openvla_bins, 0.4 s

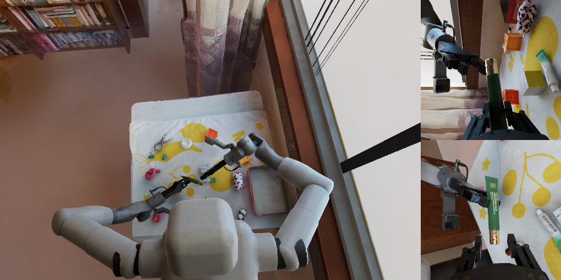R -28 169 1142, -74 56 37, 31 -21 93, 39. L -107 196 1170, 82 -50 27, 2 50 86, 23. Camera 1282, 0 -38 -92

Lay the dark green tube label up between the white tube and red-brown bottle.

128 129 129 127 127 128 140 128 128 129 127 127 127 0
